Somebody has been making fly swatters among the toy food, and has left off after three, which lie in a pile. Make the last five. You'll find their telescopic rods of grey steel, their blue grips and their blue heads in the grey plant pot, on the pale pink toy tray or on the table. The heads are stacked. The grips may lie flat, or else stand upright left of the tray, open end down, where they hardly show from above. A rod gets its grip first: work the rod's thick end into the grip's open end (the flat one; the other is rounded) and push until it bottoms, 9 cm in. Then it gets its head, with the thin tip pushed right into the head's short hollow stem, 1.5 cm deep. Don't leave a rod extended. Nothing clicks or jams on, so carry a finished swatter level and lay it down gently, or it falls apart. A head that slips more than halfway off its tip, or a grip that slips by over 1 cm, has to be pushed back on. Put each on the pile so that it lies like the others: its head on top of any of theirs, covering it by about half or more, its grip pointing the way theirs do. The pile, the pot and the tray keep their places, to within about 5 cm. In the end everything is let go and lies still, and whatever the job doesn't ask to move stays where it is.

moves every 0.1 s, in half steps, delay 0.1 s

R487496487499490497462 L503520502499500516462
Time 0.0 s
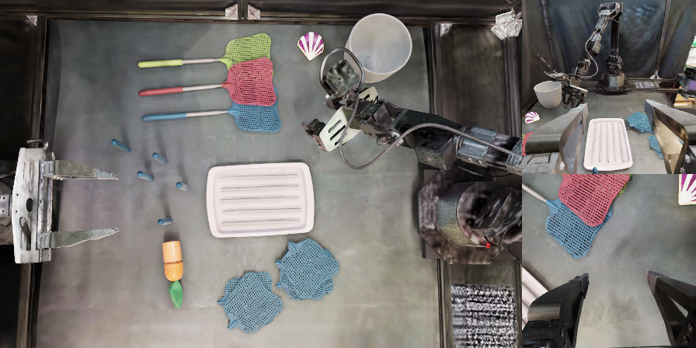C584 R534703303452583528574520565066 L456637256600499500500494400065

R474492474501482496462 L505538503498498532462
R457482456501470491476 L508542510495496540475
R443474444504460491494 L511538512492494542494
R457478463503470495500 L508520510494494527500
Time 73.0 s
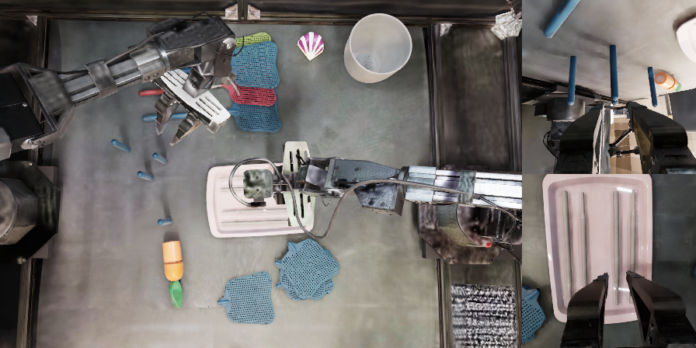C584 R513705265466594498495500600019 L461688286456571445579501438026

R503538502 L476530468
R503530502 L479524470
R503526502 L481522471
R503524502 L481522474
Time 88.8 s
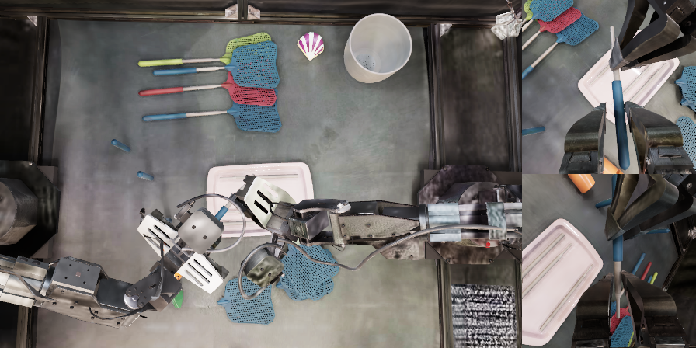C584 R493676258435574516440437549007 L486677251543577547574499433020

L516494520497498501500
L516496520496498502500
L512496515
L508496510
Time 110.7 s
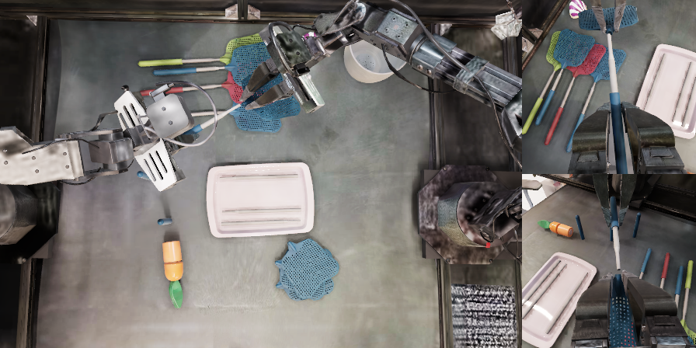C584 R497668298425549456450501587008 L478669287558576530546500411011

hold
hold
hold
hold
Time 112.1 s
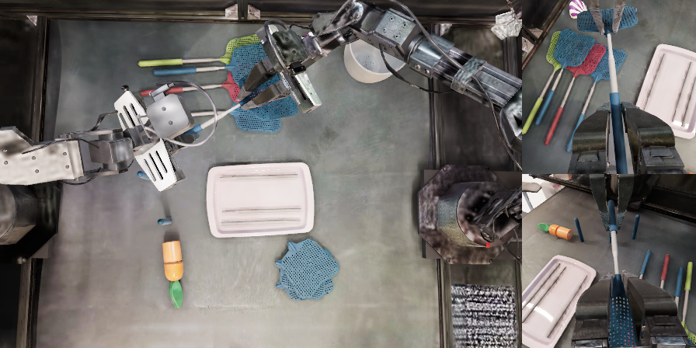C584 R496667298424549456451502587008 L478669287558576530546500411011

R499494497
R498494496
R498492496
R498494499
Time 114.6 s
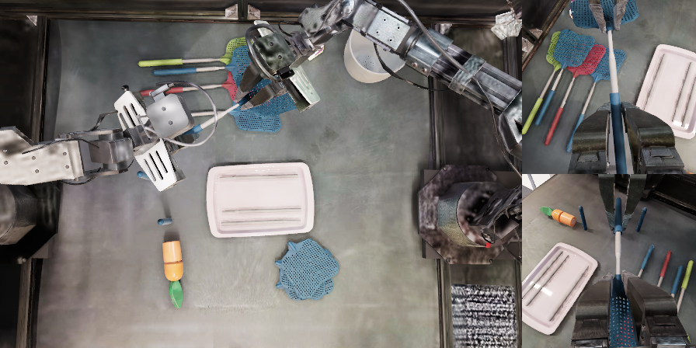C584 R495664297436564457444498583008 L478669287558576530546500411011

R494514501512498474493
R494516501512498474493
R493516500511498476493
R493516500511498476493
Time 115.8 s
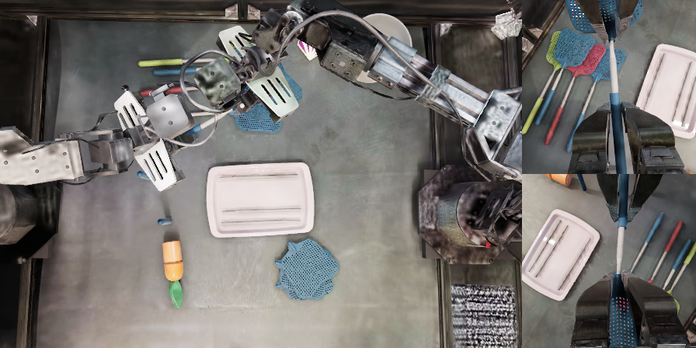C584 R493665296464589471443503582008 L478669287558576530546500411011

R494516501
R493516500
R494516501
R494514501
R494514501499500497519
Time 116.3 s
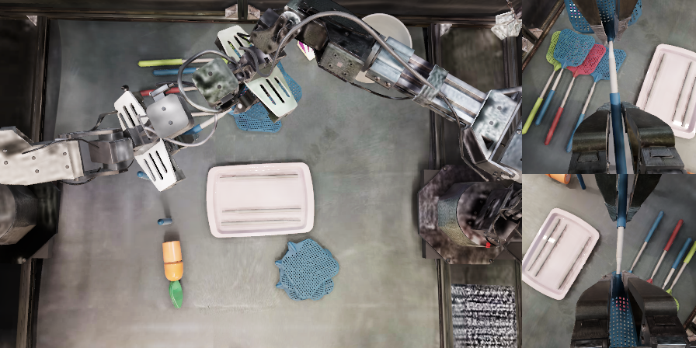C584 R493665296464589472443503582008 L478669287558576530546500411011

R496510499499500497519
R497508498499500497514
R502504504
R503502509
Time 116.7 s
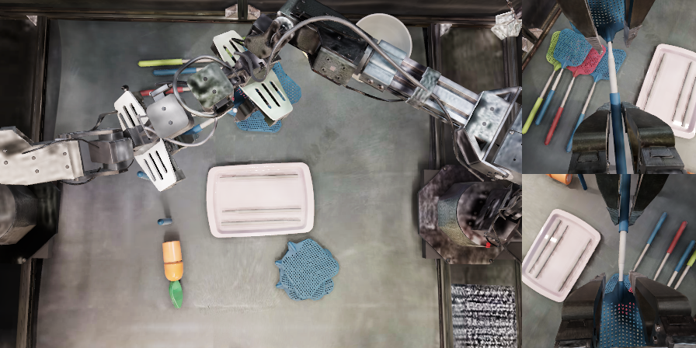C584 R492667294465589471442504582025 L478669287558576530546500411011

R503502509
R503500509
R505486508
R506474509
R513460513500508500500 L484504499500502500490
R516450515501514503500 L469504499500506500490
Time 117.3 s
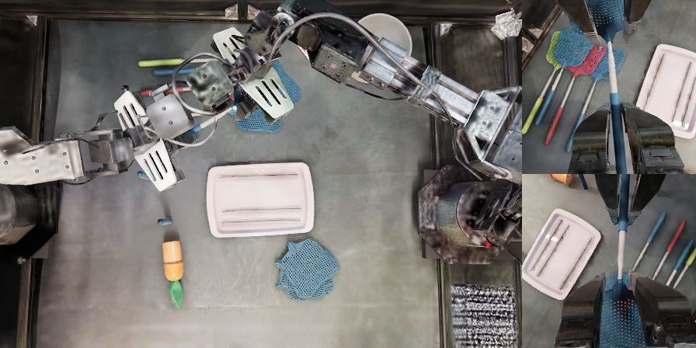C584 R492664295466590471443505582025 L477669287558576530545500411011

R519452515502526504500 L451506506500510500490
R520454513504536505500 L440510516499512497490
R523474505503542502500 L446516525497510498490
R523488501502542501500 L459518530497508498490
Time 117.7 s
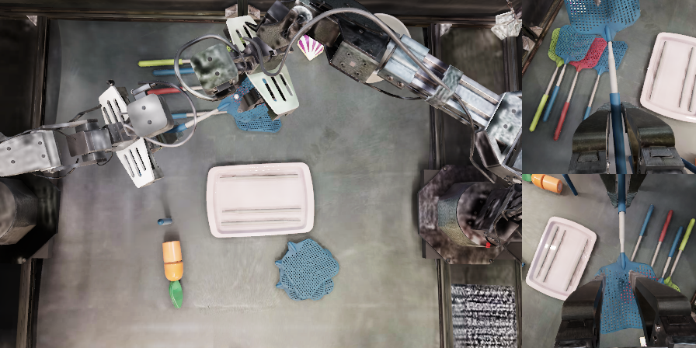C584 R495658298460589479462504592025 L469670289561575526537502407011

R522498493502542501500 L472524532497506498490
R517502485503542502500 L481526533497506498490
R511506476503540502500 L488528537495506497490
R507508474503538502500 L492534538494506498490
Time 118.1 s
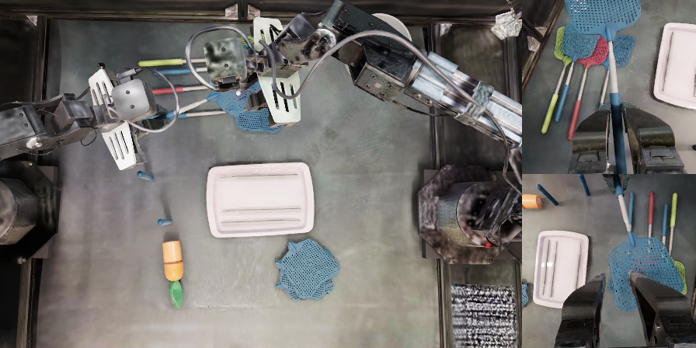C584 R498659297456589492489504599025 L465674296563574522530503405011

R508512477503540502500 L495540540493506500490
R508514481503540502500 L499542538493506500490
R508514481504540501500 L505548539493508500490
R506514483504540501500 L512548541494508498490
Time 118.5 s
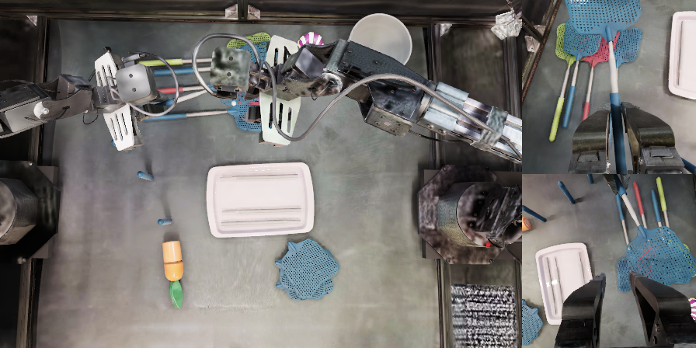C584 R499661294455589504517504598025 L465681303563576517523503403011

R506516480504538501500 L517554544493510496490
R503516481504536501500 L520556542493510496490
R503508488504522501500 L516538527493506496490
R503506488504518501500 L515534517493504496490
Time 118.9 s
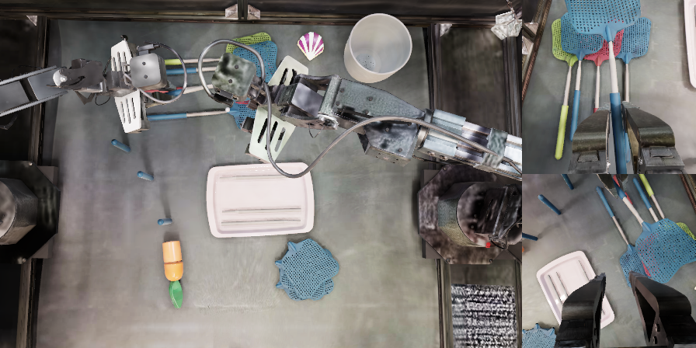C584 R499664292457589515540504592025 L466691310564576512515502401011

R504506491504518501500 L517536511495506497490
R504506491504516501500 L517536511497508498490
R504504491504512501500 L515528510495506497490
R503504492503510499500 L513522509495504497490
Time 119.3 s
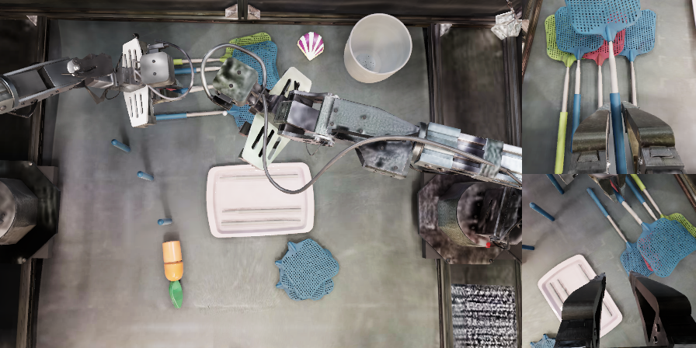C584 R499665291459589520551503586025 L469697313565576508510502400011

R503504495503510499500 L511516505
R504506493503512499500 L511514502498502496490
R504510491504512498500 L509512501498504496490
R504512491504512498500 L508512503
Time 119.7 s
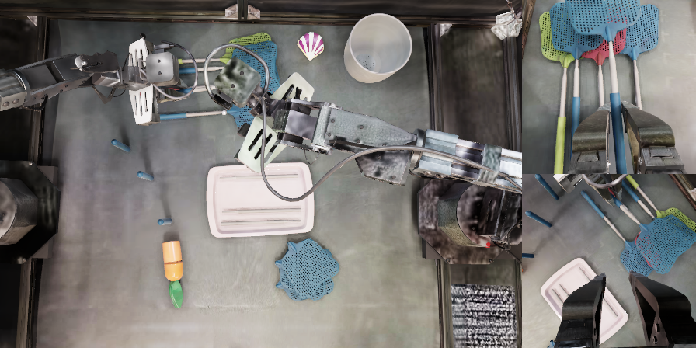C584 R499665290461589524558504581025 L470701314565575506507502400011

R504512491504512498500 L509510501
R504516493502510497500 L511506502498502496490
R503514495502504497500 L507502500
R503514495 L506498499
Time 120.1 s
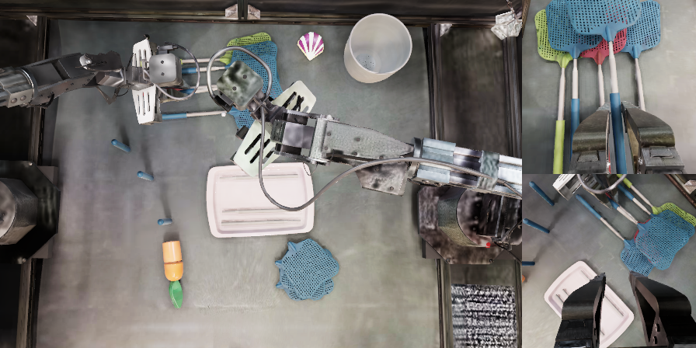C584 R499665289462588527564504576025 L470703314566575505506502400011

R504512498 L506496499
R502512497 L506494499
R502512497 L504494498
R502512497 L504496498
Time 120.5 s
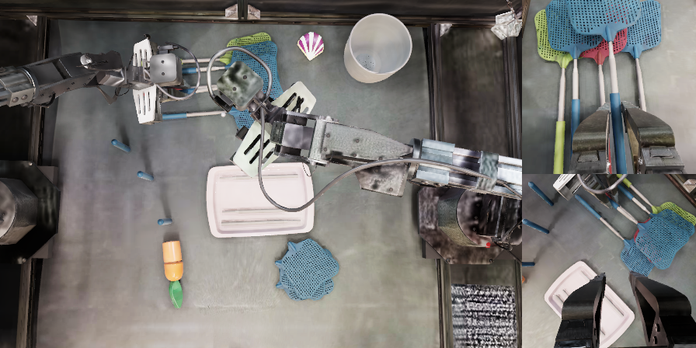C584 R499666289462588528564504576025 L471703314566575505506501400011

R502510497 L504496498
R501506498 L501496498
R502504501
hold
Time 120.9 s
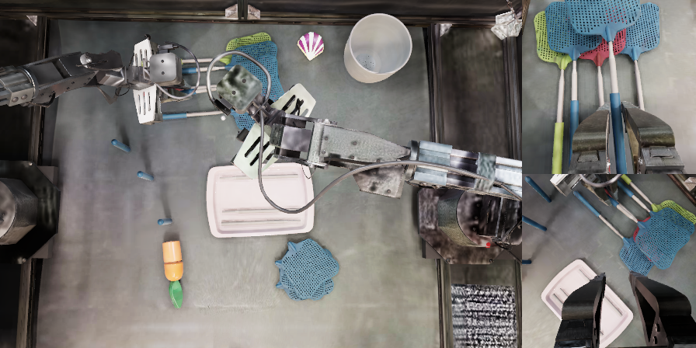C584 R499667289463589528564502577025 L471703314567575504506500400011

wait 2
R499504497501506498500 L502506501501500503490
R499504494500514500500 L503514499
R499510490500528500500 L500528500500500507490
R500512488501536498500 L501542496498500511490
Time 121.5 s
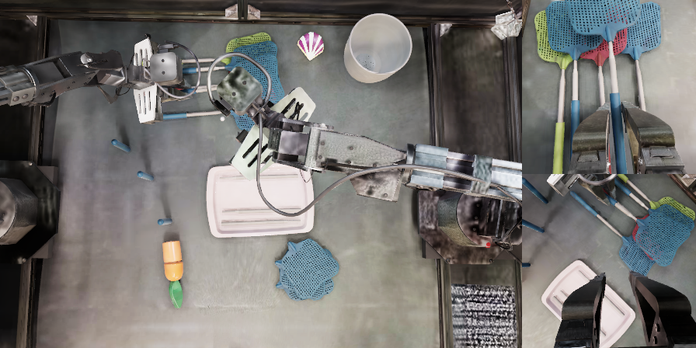C584 R500669288466589531571502571025 L471704315566575505507501400011

R498512489503540499500 L503540495499500509490
R495510490503542499500 L504536493498502506490
R495506490502544501500 L505524492
R495508490502544501500 L504520491
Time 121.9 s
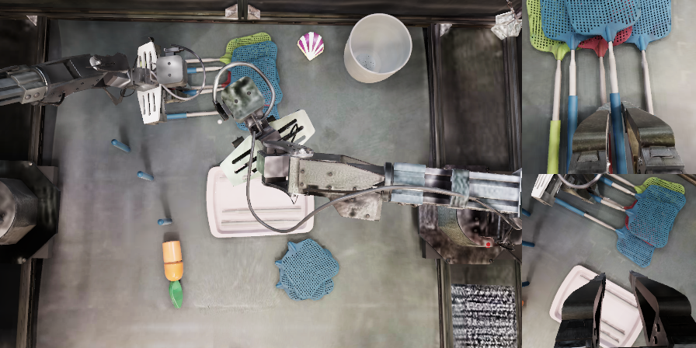C584 R500673286477589539587502549025 L470710315563578505507500400011

R495506490504544501500 L504512493
R497506491504544501500 L503508492
R495506490503544499500 L503506492499502502514
R497506491502544501500 L503508492499502502508
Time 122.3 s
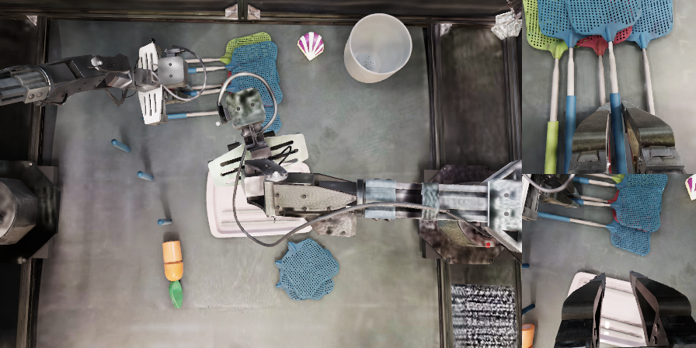C584 R500676283489589545597501523025 L471710315563578505507500400012

R498506492502544501500 L503494492499502502505
R498508492503544499500 L501478491
R498506489503546499500 L502454494501500506508
R497506491502546501500 L503436495503498507508
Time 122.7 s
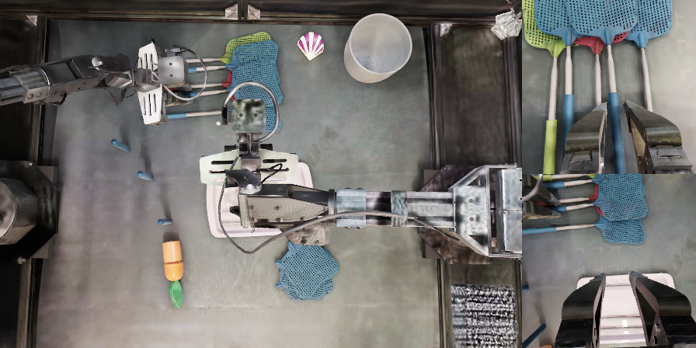C584 R500679281502589546600501495025 L470708315561579504509498400021

R498508489502546501500 L503440495504498512505
R498508489502546501500 L502454494502496518500
R499506487500544500500 L499462494503494525500
R499506487500546500500 L496462495502492530500
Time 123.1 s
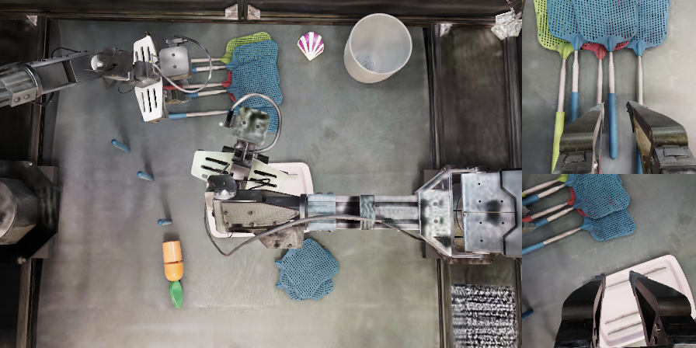C584 R500683279515588545594501467025 L470700314552585506516497401026

R499508487500546500500 L493458496503490533500
R499508487502546501500 L489454495500488536500
R500508488500546500500 L485452493498486537500
R501508491500546500500 L484452492498486537500
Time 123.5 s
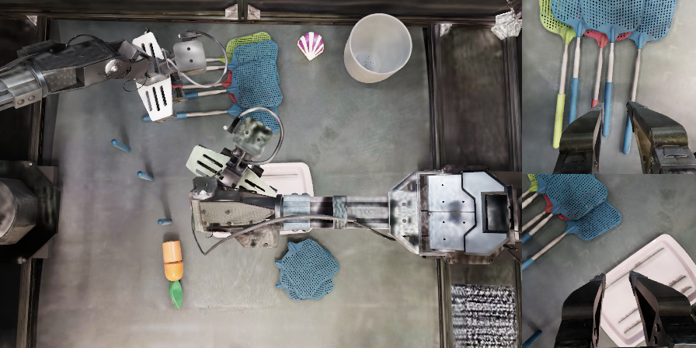C584 R499686276527588539581501442025 L467694312532595506528497404026

R500508493500548500500 L480456490495484537500
R501506496500548500500 L479462489492484538500
R503506499500548500500 L477468485490482537500
R504506501500548500500 L475470484489482536500
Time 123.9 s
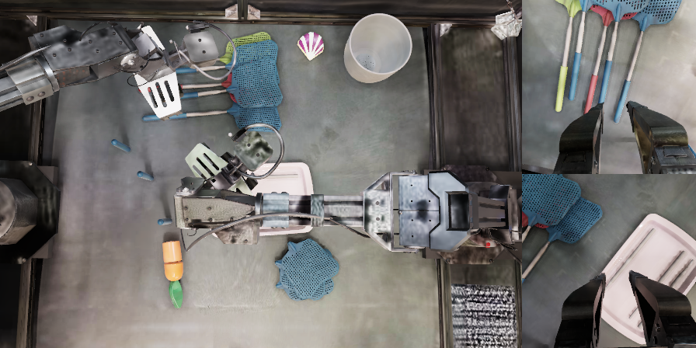C584 R499690273537588531562501422025 L463687310509600503539499408026

R503506502499550502500 L476472482486482536500
R502508501497550501500 L474472481484482535500
R502508501497548501500 L473474480484480535500
R502508501498548499500 L471476479483480534500
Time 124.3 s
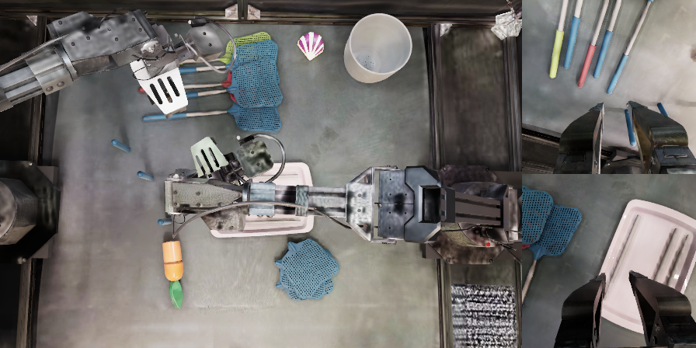C584 R499694271544588519537501407025 L458682307488599492551499414026

R501508503500548500500 L469480478483480534500
R502508504499548502500 L469480478481480533500
R502502504497538501500 L468482477479480532500
R503498507497528501500 L465484477478478531500
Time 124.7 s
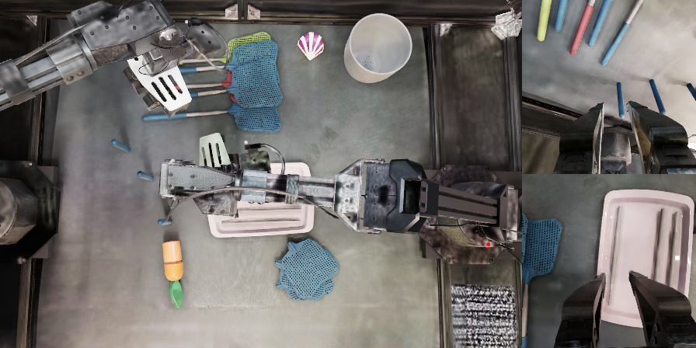C584 R499698270548588507511502401025 L453679302470593477561500420026

R502490508499516502500 L463490480478478531500
R502488508499508502500 L468494484478480526500
R501488506 L474498488484484521500
R502486508 L479504491486486517500
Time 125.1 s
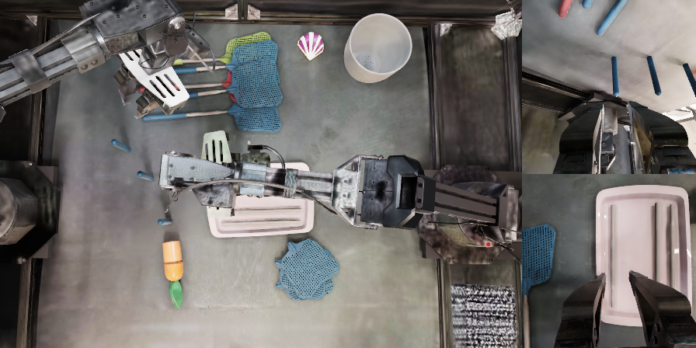C584 R499699270548588504506501400025 L448678298460583461569500428026

R502484508 L484506492489488514500
R501486510 L485508493489488514500
R502486508 L484508495489488514500
R499490504 L487504498493492510500
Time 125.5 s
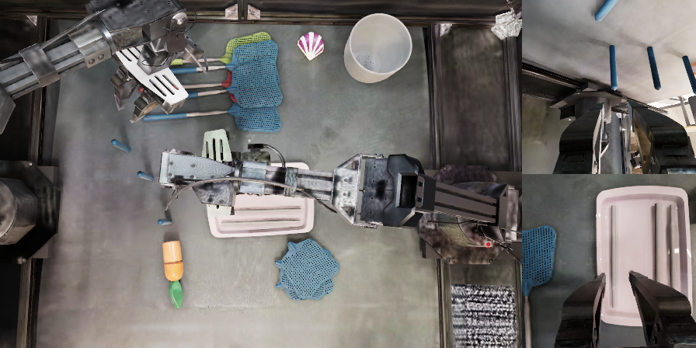C584 R500699271548587503505501400025 L446679296457576452574500433026

R499490502 L489506498493492510500
R497492501 L492510497491492511500
R499492502 L491510499492494509500
R498494499 L493504503497496505500
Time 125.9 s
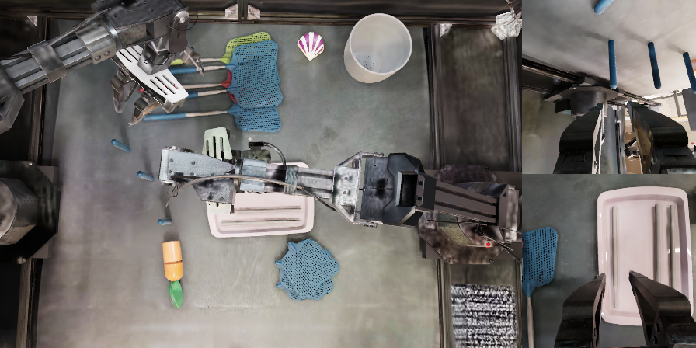C584 R500698271548588503504501400025 L444681295455571446576500435026

R499494502 L496500502
R498494499
L498500503
L498500503
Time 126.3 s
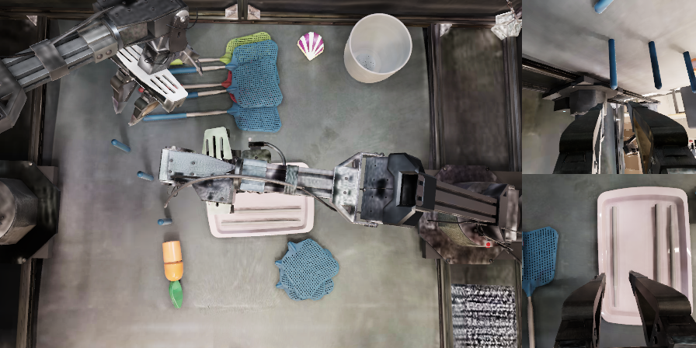C584 R500698271548588503504501400025 L444681295455571446577500436026

hold
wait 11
R500512500500502500492 L496508495
R498522499500500500492 L492518490
R499542497500500500495 L481534478
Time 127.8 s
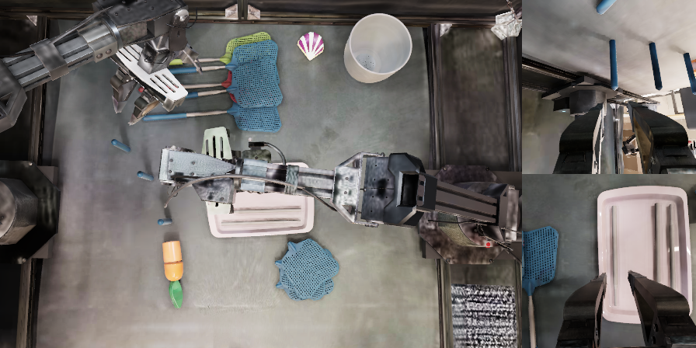C584 R499698271547588503504501400019 L444682295455571446577500436026

R501560496 L473542468
R503562495 L472538465
R506560494497500493500 L476530468
R508546495498500492500 L478526471
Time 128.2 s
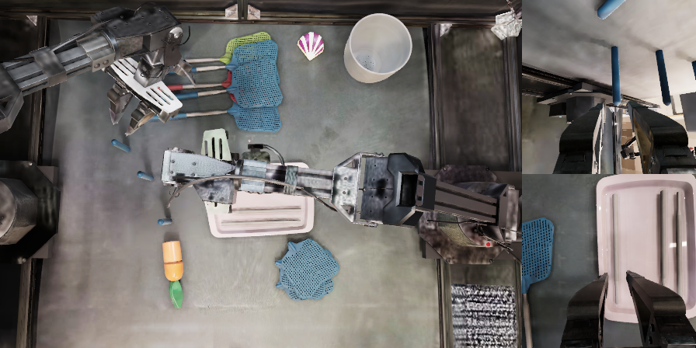C584 R498703271544590503504501400019 L440690291455570445578501438026

R510536495498500492500 L481522471
R509530497499500494500 L482520472
R509530497 L482518472
R511532498500500493500 L486514474
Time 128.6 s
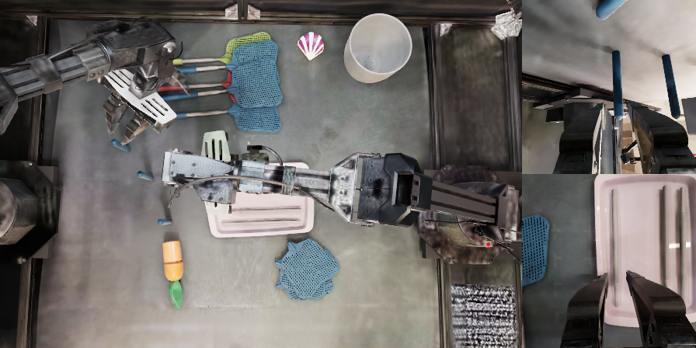C584 R498706271545589503504501400019 L437695288455570445578501437026

R509534497500500493500 L490510479
R509538497500500493500 L494504484
R509542497497500493500 L496498488
R511542498500500493500 L497496491
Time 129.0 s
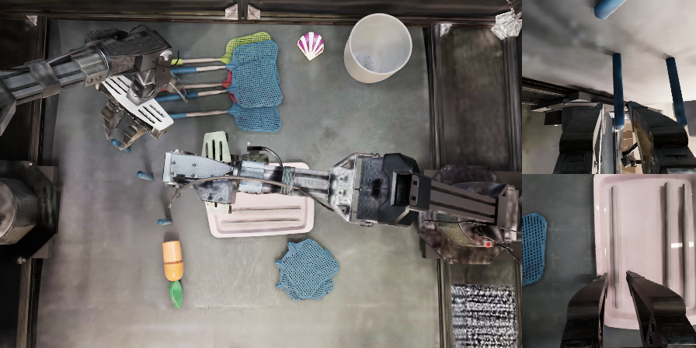C584 R497707271544590503503501400019 L435697286455571445578502437026

R511542498498500492500 L498496492
R511540498498498492500 L499496490
R511536498500500493500 L499496490
R511530498499500494500 L500496493
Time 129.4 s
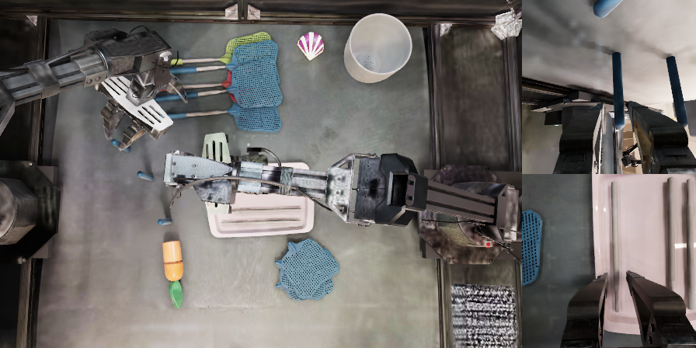C584 R497710271545589503503501400019 L435696286455571446577501437026

R511528498499498494500 L501498496
R511526498500498493500
R511524498500500493500
R511522498500500493500
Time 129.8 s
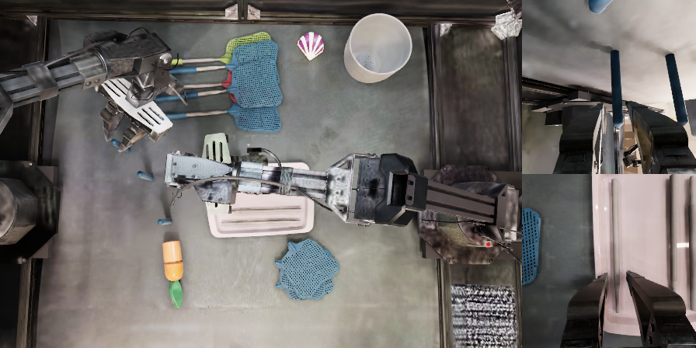C584 R498711271545589503503501400019 L435696285455571446577501436026

R511518498499500494500
R508512498499500494482 L500500500500500500474
R506512499498500496482 L500500500500500500474
R506512494498500496494 L500500500500500500486
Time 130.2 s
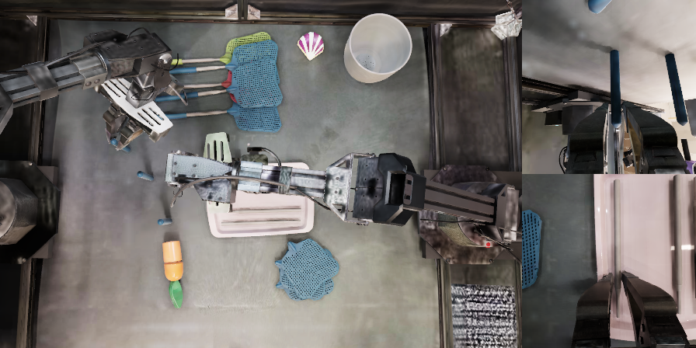C584 R498712271546589503503502400007 L435696285455571446577501436012

R504512493498498496494 L500500500500500500489
R504512493498498496494 L500500500500500500489
R503510492 L500500500500500500489
R504502493 L499492502503500499490
R503494495 L499480502504502498490
R503476495498492499494 L502474504508510491490
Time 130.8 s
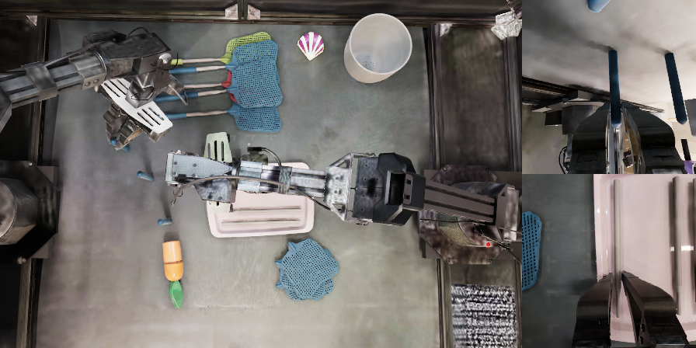C584 R499712271548588503503501400007 L435695285455572447577500436011

R501460496500486500495 L506472506514516485490
R496450495501472503495 L506478509520522480490
R492442495501462506495 L508484510522524476490
R493440493500456507495 L508488513524526475490
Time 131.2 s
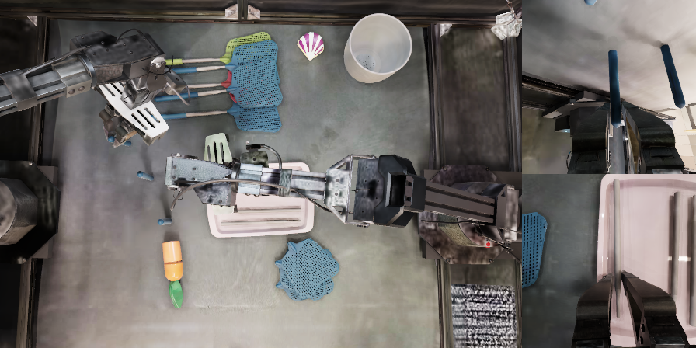C584 R500709271549587508517499401007 L436690286458582460569499427011

R493444493500454507495 L509490515524526475490
R494448494502454508495 L509490515523526472490
R494450494502454508495 L511492517521526471490
R495450492502452508495 L512492515520526470490
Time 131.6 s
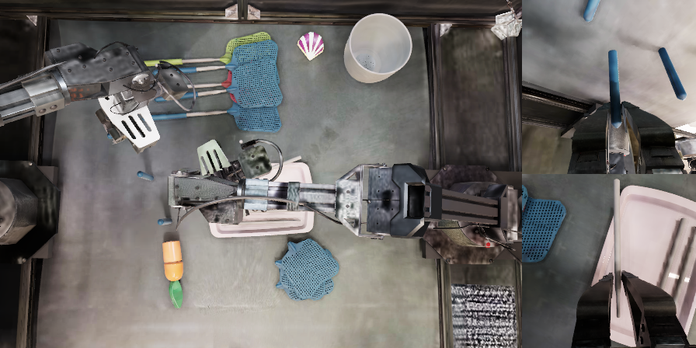C584 R501704270545587520544498410007 L438688288468592478555499417011

R494450494502452508495 L514492516520526470490
R494450494502454508495 L514492516518524469490
R494452494502454508495 L514494516517524470490
R495452492502454508495 L515496517515526469490
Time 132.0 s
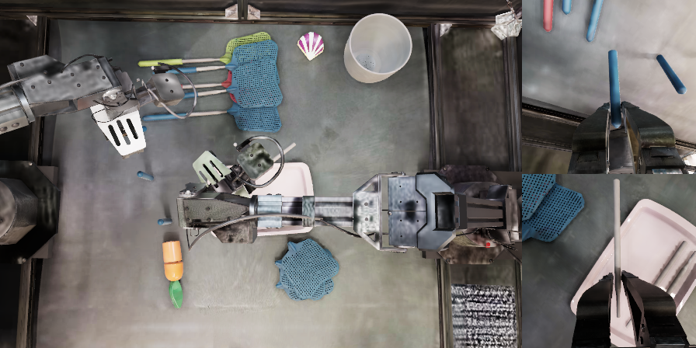C584 R501699269537588530567497426007 L440686291484598492541499409011

R497452491502454508495 L517498518513526468490
R497452491501452510495 L517498518512526467490
R498454492502452508495 L517498518510524466490
R497452491502452508495 L517500521508522465490
